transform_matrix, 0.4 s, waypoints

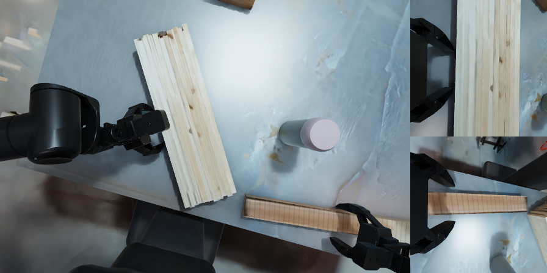R 189 -447 26, -4 34 -94, 99 11 0, 91. L 316 140 -2, 19 -29 -94, -84 -54 0, 94. Camera 349 9 688, -3 -2 -100, 27 -96 2
right matrix: -0.105 0.994 -0.035 0.189 0.933 0.111 0.344 -0.447 0.345 0.003 -0.938 0.026; gripper: 0.091
left matrix: 0.507 -0.841 0.187 0.316 -0.791 -0.540 -0.288 0.140 0.343 -0.002 -0.939 -0.002; gripper: 0.094

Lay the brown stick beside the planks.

right matrix: -0.106 0.994 -0.038 0.188 0.933 0.112 0.342 -0.444 0.345 0.001 -0.939 0.019; gripper: 0.040
left matrix: 0.507 -0.841 0.188 0.316 -0.790 -0.541 -0.288 0.140 0.344 -0.002 -0.939 -0.001
